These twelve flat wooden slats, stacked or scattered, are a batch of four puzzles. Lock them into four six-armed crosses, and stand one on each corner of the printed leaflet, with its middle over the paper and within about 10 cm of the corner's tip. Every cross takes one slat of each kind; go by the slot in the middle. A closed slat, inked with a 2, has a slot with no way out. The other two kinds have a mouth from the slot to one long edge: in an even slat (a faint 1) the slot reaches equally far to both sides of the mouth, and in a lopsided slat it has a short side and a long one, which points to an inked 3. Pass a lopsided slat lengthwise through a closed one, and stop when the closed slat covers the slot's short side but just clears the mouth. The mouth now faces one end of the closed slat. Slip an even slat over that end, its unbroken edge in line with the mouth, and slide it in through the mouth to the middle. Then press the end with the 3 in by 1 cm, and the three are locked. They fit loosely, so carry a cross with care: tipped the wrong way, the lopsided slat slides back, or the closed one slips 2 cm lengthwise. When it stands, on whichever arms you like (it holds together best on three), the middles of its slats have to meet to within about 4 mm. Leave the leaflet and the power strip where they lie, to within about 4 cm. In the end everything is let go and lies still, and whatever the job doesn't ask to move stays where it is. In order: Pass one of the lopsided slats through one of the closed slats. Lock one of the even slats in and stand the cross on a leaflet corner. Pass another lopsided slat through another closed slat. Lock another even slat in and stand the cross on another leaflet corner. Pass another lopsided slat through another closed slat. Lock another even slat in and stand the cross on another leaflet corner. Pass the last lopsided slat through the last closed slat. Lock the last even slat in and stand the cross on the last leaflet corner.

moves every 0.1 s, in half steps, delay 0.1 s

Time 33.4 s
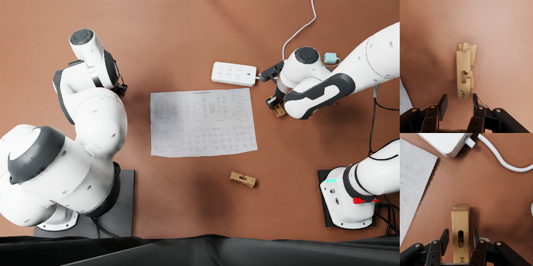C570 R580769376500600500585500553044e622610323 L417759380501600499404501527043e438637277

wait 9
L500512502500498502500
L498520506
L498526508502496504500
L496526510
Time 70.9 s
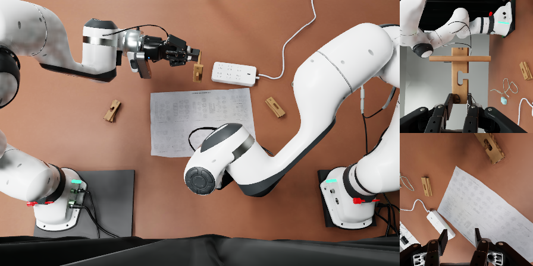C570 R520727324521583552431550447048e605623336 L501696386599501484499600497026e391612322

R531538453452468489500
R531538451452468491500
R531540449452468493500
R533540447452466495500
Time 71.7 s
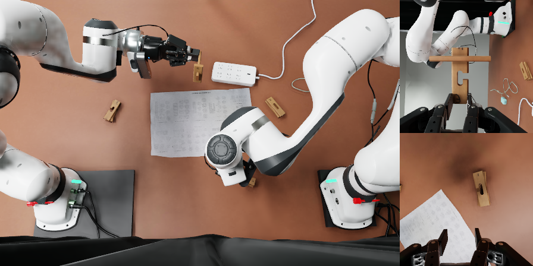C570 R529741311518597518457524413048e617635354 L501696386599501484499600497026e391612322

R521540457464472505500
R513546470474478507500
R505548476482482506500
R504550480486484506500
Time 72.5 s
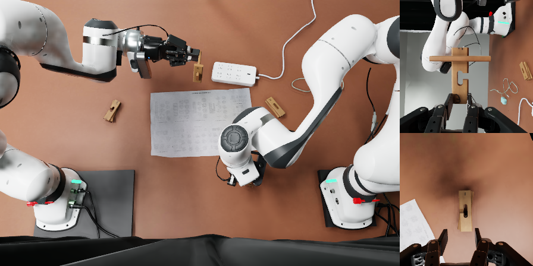C570 R536754302515599497471502404048e622647364 L501696386599501484499600497026e391612322

R490524504500494504500
R490524502500494504500
R490524500500494504500
R490524500500494504500
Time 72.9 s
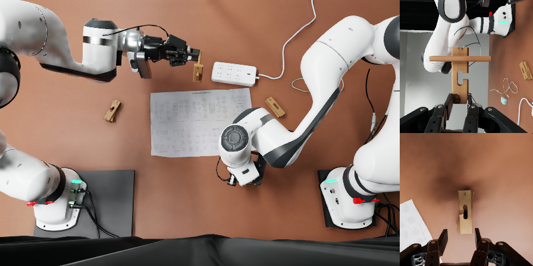C570 R536757302515599496471501404048e621648365 L501696386599501484499600497026e391612322

R488524500500494504500e488502498
R488518500502494504500e488500496
R488512502502494504500
R488506502502494504500
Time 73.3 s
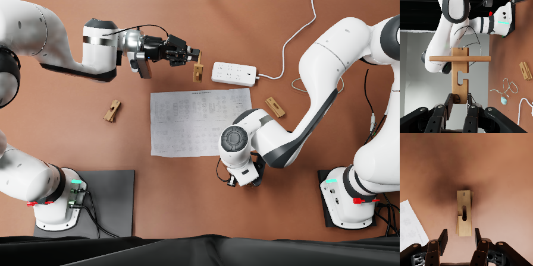C570 R536759302515599495471500404048e621649365 L501696386599501484499600497026e391612322

R488504504502494504500
R488504504502494504500
R488504504504494504500
R490504504502496504500
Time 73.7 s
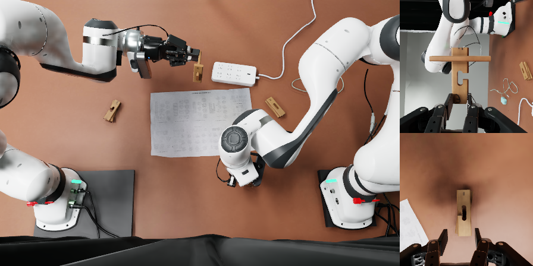C570 R536760302515599495471500404048e621649365 L501696386599501484499600497026e391612322

R492504502
R496502504
R498500504
R498498504
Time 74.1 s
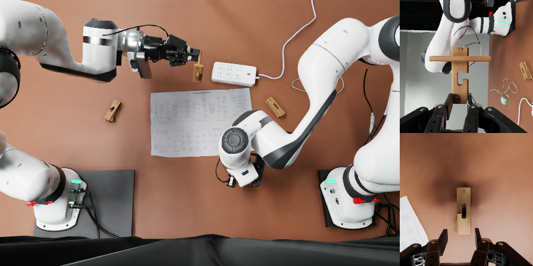C570 R535760302513599496473500404048e620649365 L501696386599501484499600497026e391612322

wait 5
R502510498
R502520494
R502526492
R502528492
R500524494
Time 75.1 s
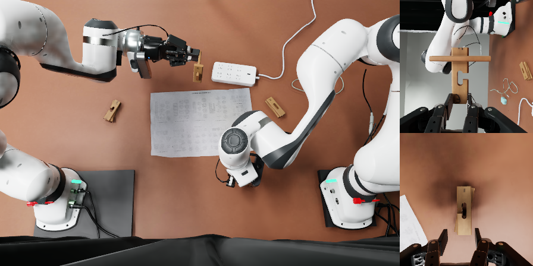C570 R535762302513599496474500403048e619650365 L501696386599501484499600497026e391612322

R500522496
R498520496
R498520496
R498520494
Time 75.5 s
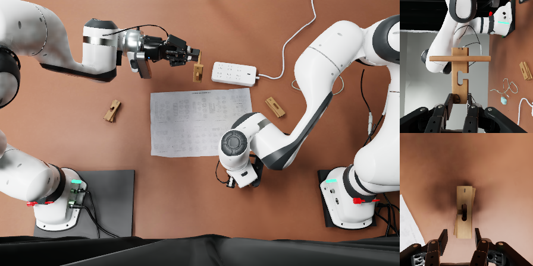C570 R535765302513599497475500403048e618651365 L501696386599501484499600497026e391612322

R498514492
R498510492
R498506492
R500504492
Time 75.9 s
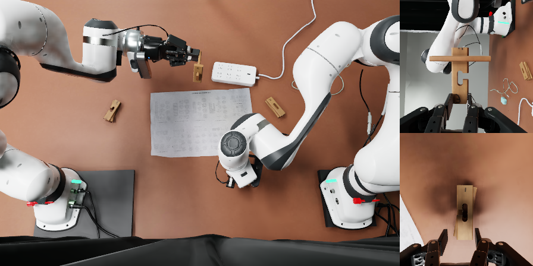C570 R535767303513599497475500403048e617651365 L501696386599501484499600497026e391612322

R500504492
R500504490
R500504490
R500504492
R500502494
R500502496
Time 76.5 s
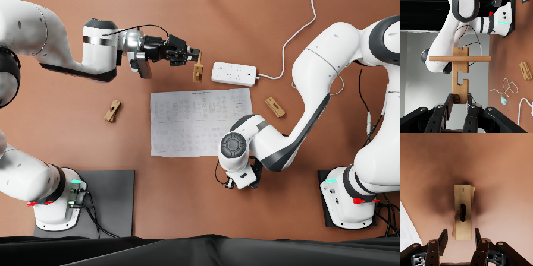C570 R535767302513599497474501404048e617651365 L501696386599501484499600497026e391612322

hold
hold
hold
hold
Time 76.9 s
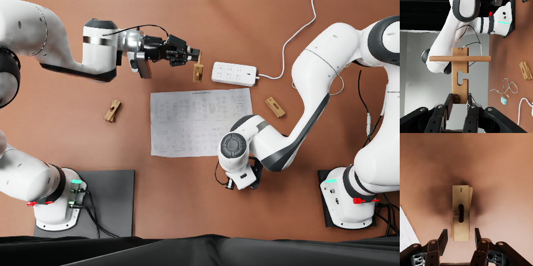C570 R535768301513599496473500404048e616652365 L501696386599501484499600497026e391612322

hold
hold
R502498502502500500460
R502498502502500500460
R502498502502500500460
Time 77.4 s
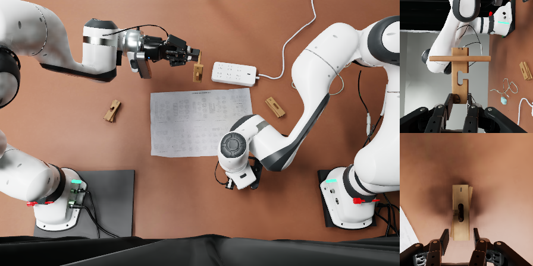C570 R534768301513599496473500404039e616652365 L501696386599501484499600497026e391612322

R502498502502500498466
R502498502500500498473
R502498502500500498473
R502498502500500498473
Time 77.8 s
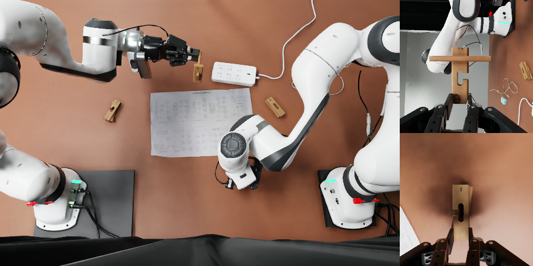C570 R534768301513599496473500404027e616652365 L501696386599501484499600497026e391612322

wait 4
R502490500
R502482498
R502466498
R502452496
R500434506
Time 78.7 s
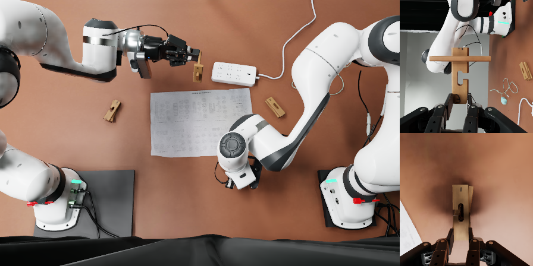C570 R534766302514599497473501404027e617652365 L501696386599501484499600497026e391612322

R496420516
R487416538
R477418557
R470424571
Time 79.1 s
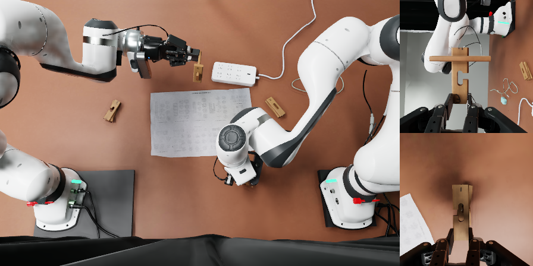C570 R532755304513599496472500404027e620650365 L501696386599501484499600497026e391612322

R466430577
R475450555
R489470532
R498486512
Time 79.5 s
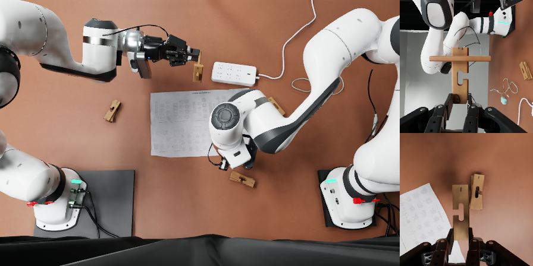C570 R527746313513599496471500404027e624648365 L501696386599501484499600497026e391612322

R504492504
R506492504
R506492502
R504492504
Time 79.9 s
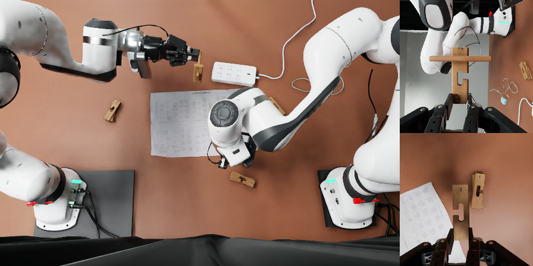C570 R527746314513599496472500404027e624647365 L501696386599501484499600497026e391612322

R502494506
R502496506
R500498504
hold
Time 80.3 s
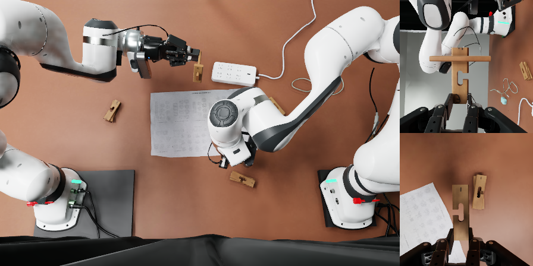C570 R527745314514599497473501404027e624646364 L501696386599501484499600497026e391612322

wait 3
R498498506500508504490
R496496516502516504490
R493492526504530506490
R491490532504540508490
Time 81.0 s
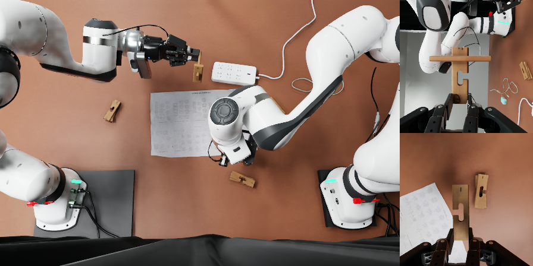C570 R528744316514599497470501405027e625645364 L501696386599501484499600497026e391612322

R489488534506548510490
R489488536506552512490
R491488534506554512490
R493490530506554512490
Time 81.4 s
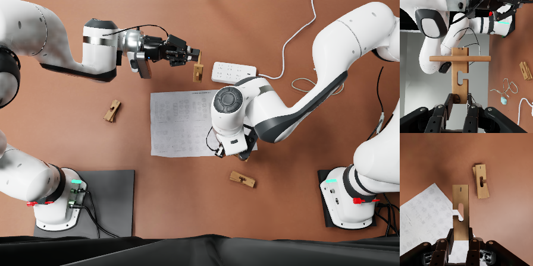C570 R526742322509599496450501413027e629644364 L501696386599501484499600497026e391612322

R495492528506556512490
R495492526506556512490
R495492524506556512490
R495492524504556512490
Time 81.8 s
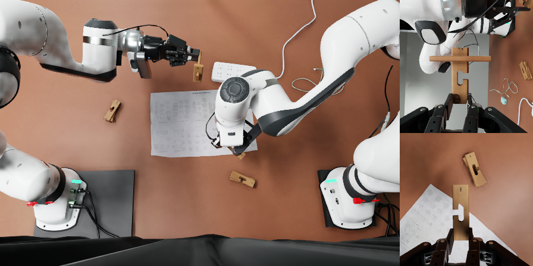C570 R525740328504600496429500430027e634641363 L501696386599501484499600497026e391612322

R495494524504556514490
R495494524504556514490
R495494524502556514490
R495494524502556514490
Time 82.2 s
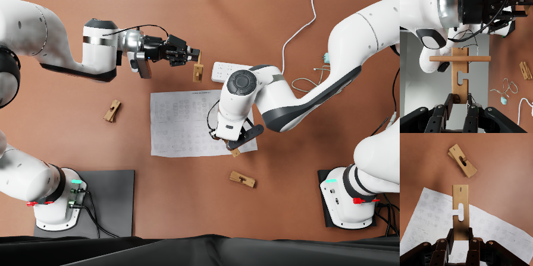C570 R524739332498600496413497451027e638639361 L501696386599501484499600497026e391612322

R493494524502556514490e524472479
R493494524502556514490e521472477
R493492524502556512490
R495492524500556512490
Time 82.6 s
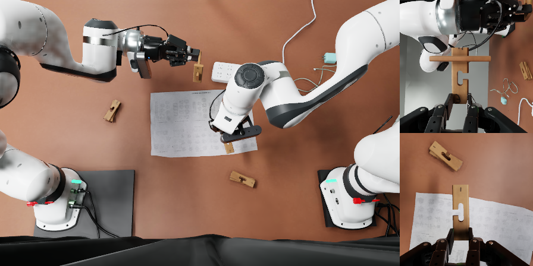C570 R523738336493600496404492474027e642637360 L501696386599501484499600497026e391612322

R495492522498556512490
R495492522496556514490
R494492520496556514490
R494490520496556514490
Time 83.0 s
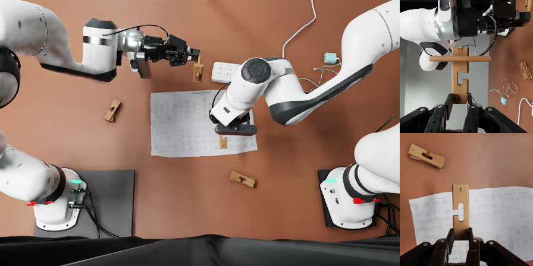C570 R523736341487599497401487504027e645634357 L501696386599501484499600497026e391612322

R492490520494556514490
R492490520494556512490
R492490520494556512490
R492490520492556514490
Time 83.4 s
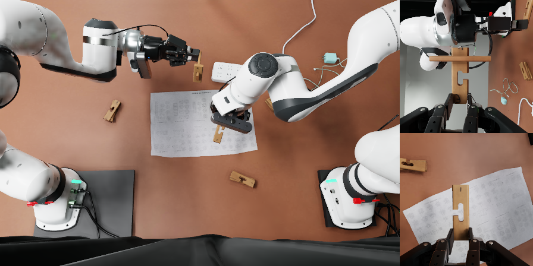C570 R522735345481598498406482531027e648632356 L501696386599501484499600497026e391612322

R492490520492554514490
R492490520490554514490
R492490520490554514490
R492490520488554514490
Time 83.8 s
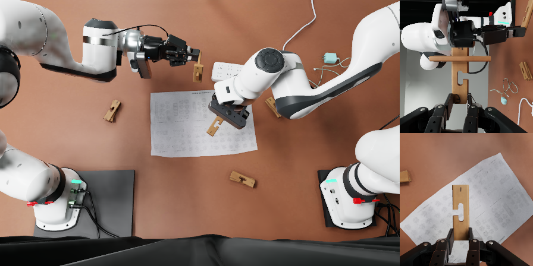C570 R521733349475597499419480555027e650631354 L501696386599501484499600497026e391612322

R492490520486554512490
R493490522486554512490
R491490522484554512490e501478478
R491492522484554514490
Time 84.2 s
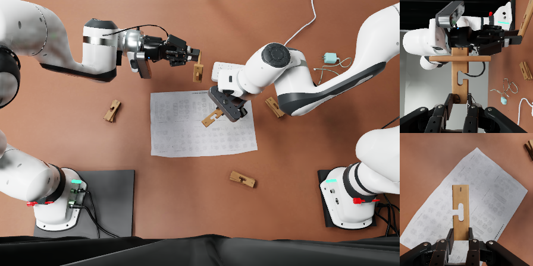C570 R520731353470595500437480575027e652629352 L501696386599501484499600497026e391612322

R491492524484554514490
R491494524484554512490
R491494524482554512490
R489492526480552512490
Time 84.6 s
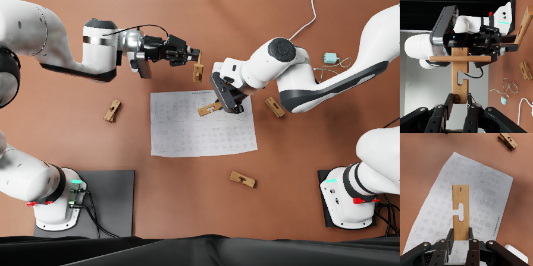C570 R518729357464593501460484590027e652627350 L501696386599501484499600497026e391612322

R487490528480552512490
R485486532478552513490
R481482534478552515490
R479478539478552515490
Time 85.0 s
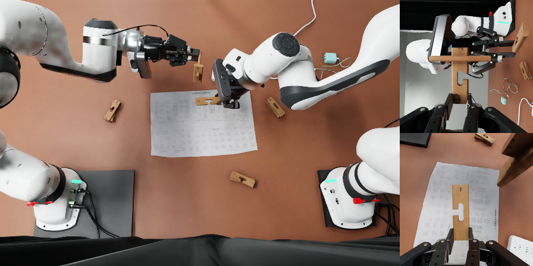C570 R517727361459591501484492598027e653626348 L501696386599501484499600497026e391612322

R471470539480546512490
R465462539482542510490
R455454531490528506490
R444448519494518504490
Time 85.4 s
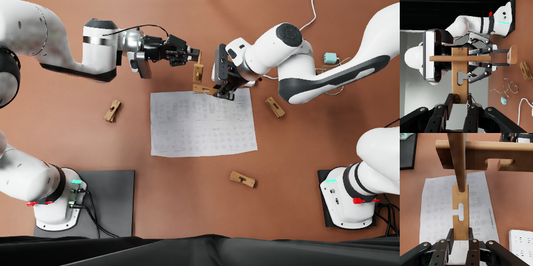C570 R514722367454589501505502600027e652625348 L501696386599501484499600497026e391612322

R454462507498510502490
R470478499498506500490
R486492498500506498490
R494500498500506496490
